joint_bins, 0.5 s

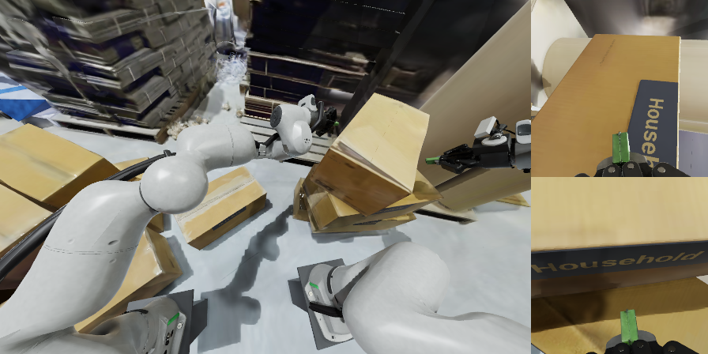R joints 24 -42 -78 -123 -6 121 -94, 328 -731 786, 54 25 -80, 64 -74 20, 0. L joints -20 70 -58 -63 1 178 -41, 590 -453 771, 26 -92 -29, 20 -25 95, 0. Camera 78 -4 1163, 54 -17 -82, -17 -98 9

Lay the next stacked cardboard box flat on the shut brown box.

138 129 119 132 128 134 127 0 128 129 127 129 128 127 129 0
